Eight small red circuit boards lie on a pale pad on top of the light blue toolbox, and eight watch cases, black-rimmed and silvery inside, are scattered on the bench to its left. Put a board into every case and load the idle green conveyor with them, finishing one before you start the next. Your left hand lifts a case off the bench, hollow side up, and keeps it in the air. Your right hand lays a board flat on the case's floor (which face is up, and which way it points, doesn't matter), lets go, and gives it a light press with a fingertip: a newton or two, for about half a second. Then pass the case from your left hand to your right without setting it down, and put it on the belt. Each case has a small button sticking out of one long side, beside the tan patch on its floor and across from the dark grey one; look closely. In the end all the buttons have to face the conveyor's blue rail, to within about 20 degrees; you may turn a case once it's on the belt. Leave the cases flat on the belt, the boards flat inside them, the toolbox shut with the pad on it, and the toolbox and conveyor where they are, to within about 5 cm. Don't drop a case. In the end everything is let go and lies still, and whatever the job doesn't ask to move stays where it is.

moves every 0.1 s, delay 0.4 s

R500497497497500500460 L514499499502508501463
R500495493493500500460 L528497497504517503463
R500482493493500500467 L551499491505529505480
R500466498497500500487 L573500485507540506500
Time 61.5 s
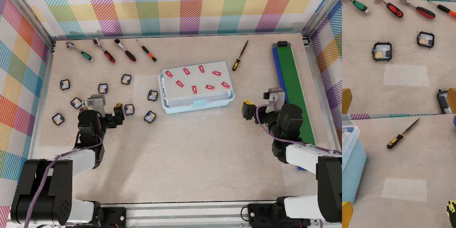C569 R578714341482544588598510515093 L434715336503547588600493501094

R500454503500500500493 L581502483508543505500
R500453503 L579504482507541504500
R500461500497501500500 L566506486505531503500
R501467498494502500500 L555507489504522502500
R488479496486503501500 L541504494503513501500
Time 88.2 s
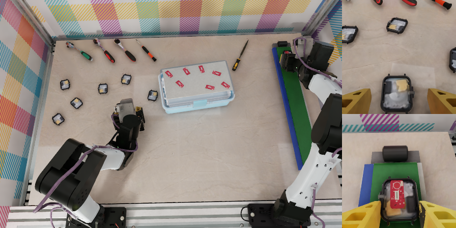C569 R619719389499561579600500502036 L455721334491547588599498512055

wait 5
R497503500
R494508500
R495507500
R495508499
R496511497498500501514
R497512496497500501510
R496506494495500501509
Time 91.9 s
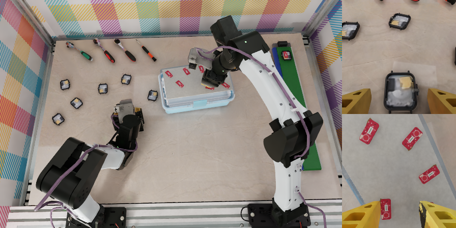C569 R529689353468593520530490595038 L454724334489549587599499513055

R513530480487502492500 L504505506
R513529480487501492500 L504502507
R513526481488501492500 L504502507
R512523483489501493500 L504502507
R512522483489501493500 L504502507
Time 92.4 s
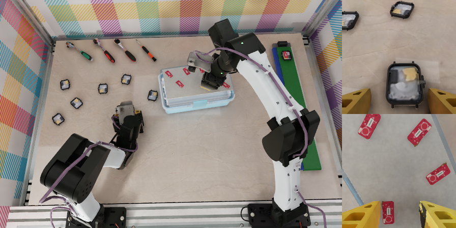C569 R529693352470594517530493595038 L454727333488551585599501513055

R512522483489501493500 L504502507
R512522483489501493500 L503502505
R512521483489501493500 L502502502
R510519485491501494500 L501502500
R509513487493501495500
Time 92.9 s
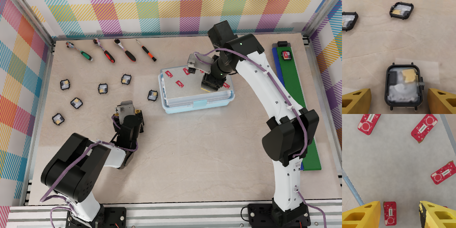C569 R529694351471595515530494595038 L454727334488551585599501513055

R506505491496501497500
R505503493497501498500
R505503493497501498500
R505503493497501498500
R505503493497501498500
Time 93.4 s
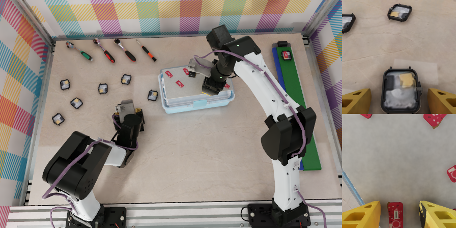C569 R531699349475596510530498595038 L454727335489550586599500513055

R505503493497501498500
R505503493497501498500
R505503493497501498500
R505503493497501498500
R505503493497501498500
R505503493497501498500
R505495493497500498500
R505488492496500498500
R504486495499500499500
R500485501503499501500
R499491503504499501500
R499496502503499501500
R499498502
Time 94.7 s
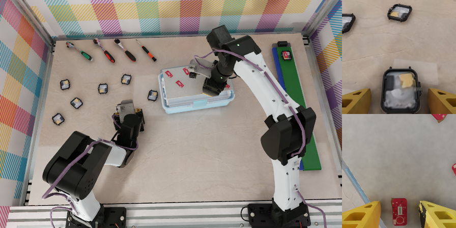C569 R532699347476597508531500595038 L454727335489550586599500513055

R499498503502499501500
R499501502
R500503502
R499503502
R499502502
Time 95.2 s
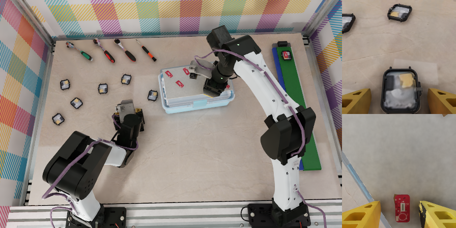C569 R532699346477597507531501595038 L454727335489550586599500513055

R499502502
R499502502
R499502502
R499502502
R499502502
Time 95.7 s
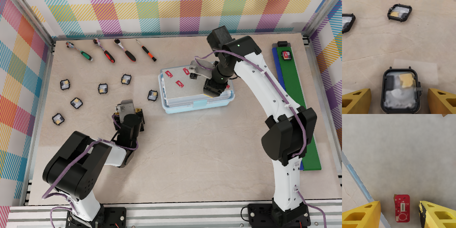C569 R532699346477597507531500595038 L454727335489550586599500513055

R499502501
R499502502
R499502502
R499502502
R499502502
R499502502
R499502502500500500463 L500501500499500500460
R499502502500500500463 L500501500499500500460
R499502500499499500485 L498501499499499501463
R499502500499499500489 L498500499499499501464
R499502500499499501489 L498501499499499501464
R499502500499500500489 L498501499499500501464
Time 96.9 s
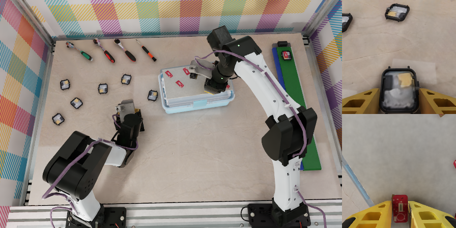C569 R532699347477597508531499595014 L455727335491551586599499512037

R499502500 L498501499
R499502500 L498500499
R499492499501501502490 L498495496497500502490
R500482499503502503490 L498490493495501503490
R500472496503509504490 L509477488495509503490
R499462494503515505490 L520466485498516501490
R499462485498530506490 L541460474502530499490
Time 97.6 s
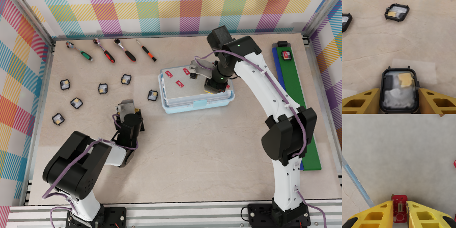C569 R532699347477597508531499595012 L455727335491551586599499512037

R498461477494543507490 L558459464505540496490
R497464468491553507490 L571464454505546496490
R496466462489559508490 L576467452505548495490
R497470460488562507490 L577466454506547495490
R498472462489563506490 L576465454507545494490
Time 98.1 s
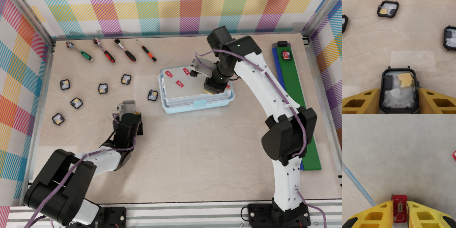C569 R533699345478597507546504589012 L458721329501559581600503497037

R496474464489562505490 L577465455507544494490
R495475466489562505490 L577462456507543493490
R493476467490561506490 L577457462508540491490
R493477467489561506490 L578451467510537488490
R492477468490562506490 L570453474510531488490
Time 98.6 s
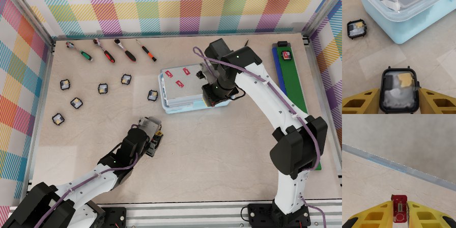C569 R533698328482598499591517538012 L482715310544561566583499445037

R491478469491562506490 L561461477508526490490
R492480467491562504490 L547466486507519491490
R492480467491561503490 L538467491508514490490
R489481472492555503490 L527469496508509490490
R488483475492550504490 L522471498508507490490
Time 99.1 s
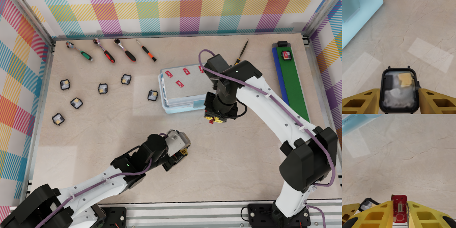C569 R531698312483598490593512465012 L506709296569560540552497415037

R483486479496538506490 L519471500507506490490
R479489481499528506490 L519470501508505490490
R478489486502516507490 L519470502508505490490
R479489490505507507490 L519470502508504489490
R486486496506504507490 L517471503507504490490
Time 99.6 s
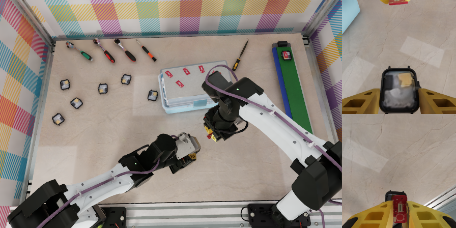C569 R528698298482597484553496416012 L512708293573561532542496410037

R491484499506503507490 L513476503507502491490
R494482502506503507490 L510479505506501492490
R495482502506502507490 L507483504505501493490
R495482501506502507490 L505487503504500495490
R495482501506502507490 L503491502502500497490
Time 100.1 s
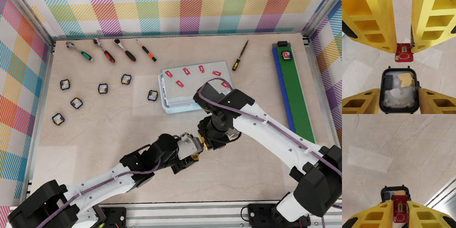C569 R523701293480596482541492409013 L514706293576558530539497408037

R496483501505501506490 L501494502
R497487500504501504490 L500496501
R498493500502500502490 L499497501
R499498500
hold
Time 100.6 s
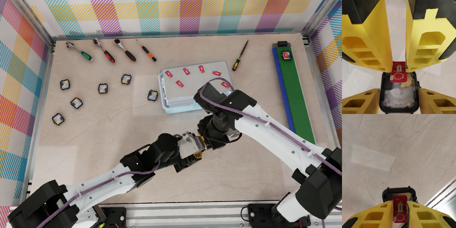C569 R522699293477596485540495408013 L517702293579553531538498407037

hold
L499502500
L499502500
L499502500
L499502500
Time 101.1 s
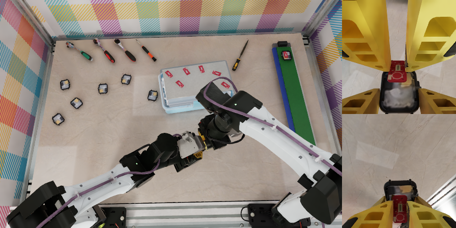C569 R521697293475596488539499408013 L517701294580551532538499407037

L499502500
L499502500
R497503501501499501490 L499503499
R494505501502499501490 L499503499
R494508500 L499503499
R495511498 L499503500
R498511498 L499503499
R499509499 L499503499
R500506500 L499503499
R501504501500501499490 L499502500
R501503501 L499502500
R501503501
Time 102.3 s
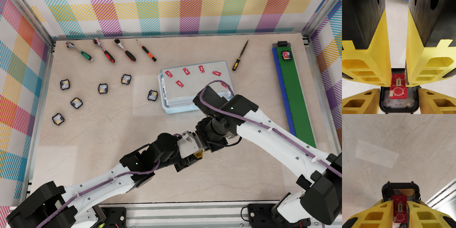C569 R519699292474596488541500409013 L517701294580551532538499407037

R501502501
R501502501
R501502500
R501502501
R501502501
R502502500
R501502500
R501502500
R501502501
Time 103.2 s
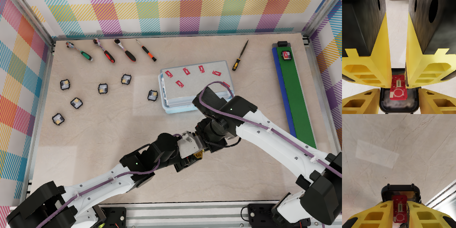C569 R519700292474596488541500409013 L517701293580552531538498407037

R501502501
R501502500
R503502498499499499514
R504502495498499499506
R506496493493499498500
R508490491489499498500
R506488496488499499500
R502489500488499500500
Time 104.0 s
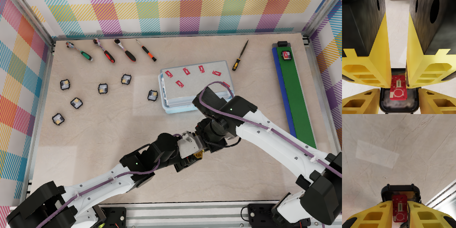C569 R519700292474596488540500409018 L517701293580552531538498407037

R502492499490499500500
R502495495492499500500
R501497493493499501488
R498499494495499501489
R497502494495499501500
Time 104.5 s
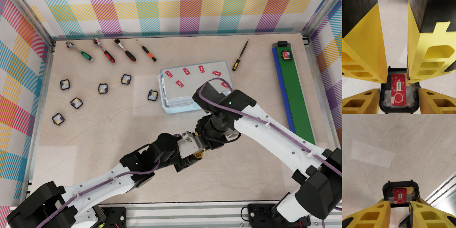C569 R520698293475595483540494409018 L517701293580552531538498407037

R496505494495499501500
R496507496496499501500
R495509496496500502500
R495514494496499501500
R495519492495499501500
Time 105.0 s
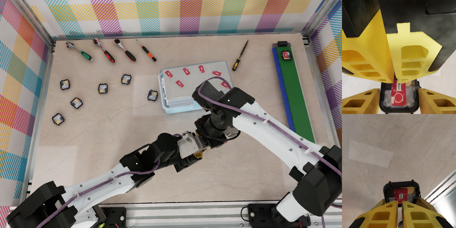C569 R520699293475595481540492409004 L517701293580552531538498407037

R494515493495499501500
R495511494495500501500 L501498500
R497508495496500500500 L502495501502500498490
R497507495496500500500 L503494502502500497490
R499503494495500500500 L502494503502499497490
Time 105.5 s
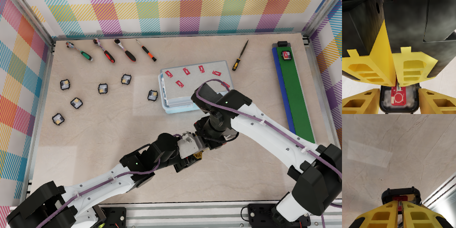C569 R519702292476595480541491409004 L517702293579553531538498407037

R502500493495500499500 L502494503502499497490
R504493493495499499500 L503494502503500497490
R506487494495499499500 L503493503503500497490
R508482495495497500500 L503493503502500498490
R509479496496495501500 L502495502
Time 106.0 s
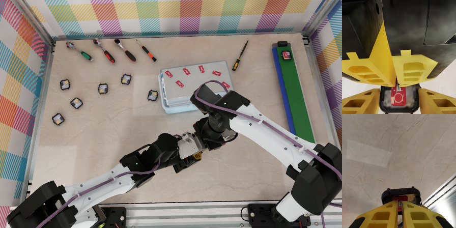C569 R519703292475595479541491409004 L516703293578554530538498407037

R514480497498484505500
R520480500501475509500 L499502499
R521480502505461516500 L498504499
R519479502508451522500 L498504499
R514479501511444528500 L498504499
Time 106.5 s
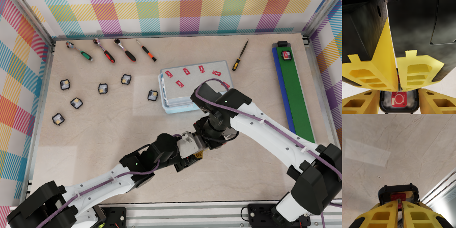C569 R519700292476595478543491410004 L517701294580550532538499407037

R511480500513442533500 L498504499
R506481499515443537500 L498503499
R502483497516445539500 L499502499
R498486495519447541500 L499501500
R496490494520449543500
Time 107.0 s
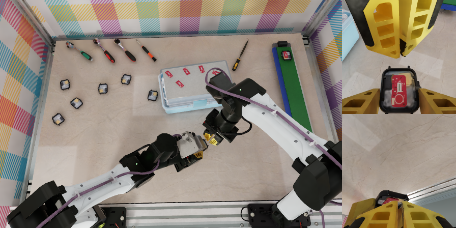C569 R528697295469591473579509439004 L517701294580550532538499407037

R496494493523452544500
R496496496527455546500
R495498498532458547500
R493498502537461548500
R492500504542462547540
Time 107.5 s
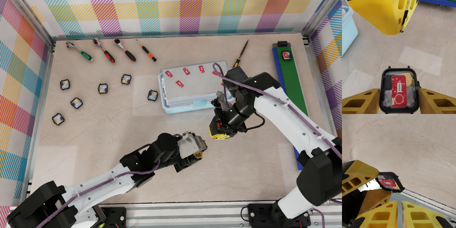C569 R531695297450580468585553500004 L517701293579552531538498407037

R493500506545464546540
R493501506549465544532
R493502506551466542513
R492502505552466538507
R491501505553466535500
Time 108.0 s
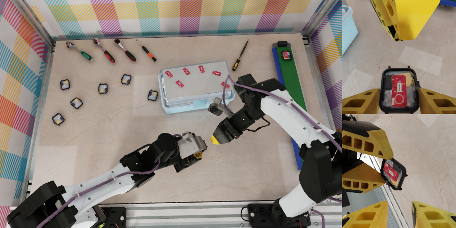C569 R532700296432564464539573556033 L517702293579553531538498407037

R491500504547470530500
R490499502541474526500
R489498500529482520500
R488497499519488515500
R485494497510493511500
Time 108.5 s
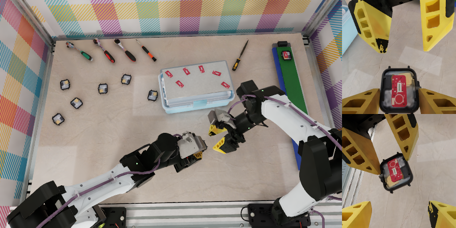C569 R530704298424555466482533593055 L517702293579553531538498407037

R483492497505497509500
R483490496502499508500
R484489495500500507500
R487487495500501507500
R489485495500501507500
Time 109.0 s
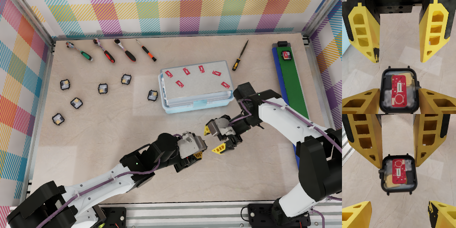C569 R527706298423554466461502592055 L517702293579553531538498407037

R492484497500501507500
R494482499501501507500
R495482499501500507500
R495482499501500507500
R495482499501500507500
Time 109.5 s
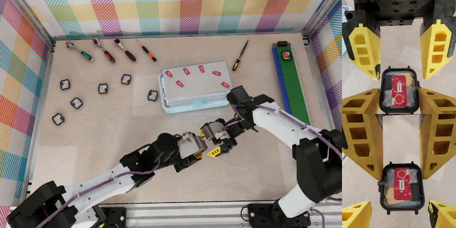C569 R523708296424554465459502591055 L517702293579553531538498407037

R495482499501500507500
R496484499501500506500
R497489499500500504500
R498494499
R499498500
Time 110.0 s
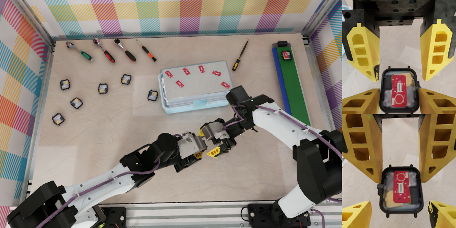C569 R522707296423553465460501592055 L517702293579553531537498407037

hold
hold
hold
R501500500500500500460
R500500500500500500460
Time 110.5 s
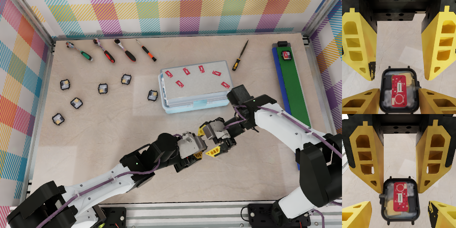C569 R521704296420549466460499592055 L517702293579553531537498407037

R500500500500500500464
R501500500500500500465
R501500500500500500465
R500500500500500500465
hold
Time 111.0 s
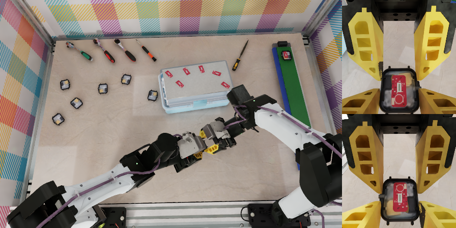C569 R521704296420549466460499592036 L517702293579552531537498407037

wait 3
L500500500500500500520
L500501499500500500520
R510500504 L490501496500499500518
R520501509 L480502493
R538503527501515499490 L459505498499490500500
R553509544500529497490 L440516503497482502500
R565512551499540496490 L426524518496469502500
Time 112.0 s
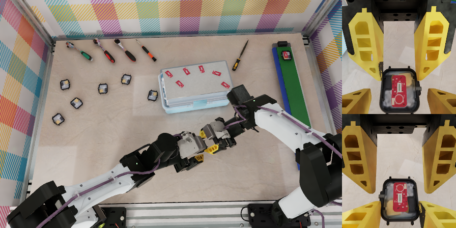C569 R521704296420549466460499591036 L517701293579552531537498407055

R568511555500545496490 L421528530495460501500
R568509559502546496490 L418531537494455501500
R570510563502547495490 L418530540495453499500
R571511566502547494490 L418526540497453498500
R573510568502548494490 L418522539498453496500
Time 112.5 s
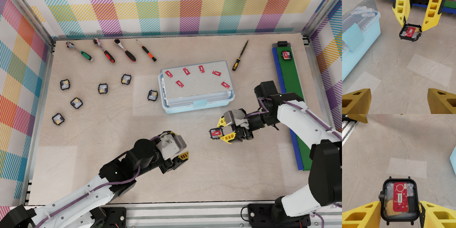C569 R539704308414550490489501599036 L501697295576545547553501415055

R574508569502548494490 L418520537499453496500
R576507570502549494490 L418521536500453496500
R577507570501550494490 L417526533499453497500
R578511570500550495490 L416529530498452497500
R579513571499550495490 L415528528499452497500
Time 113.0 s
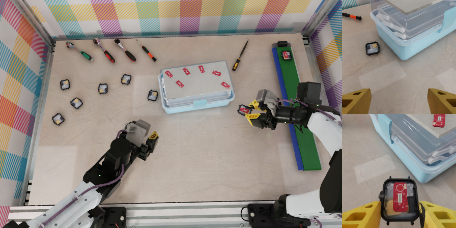C569 R566706328423553537545504589036 L472702311540544580590498456055

R581509574501550494490 L416523528500451497500
R580502575503547493490 L419517530502452498500
R579500573504546493490 L421515530503452498500
R570499566505539493490 L425519527501457499500
R562500557506534494490 L429523523499461500500
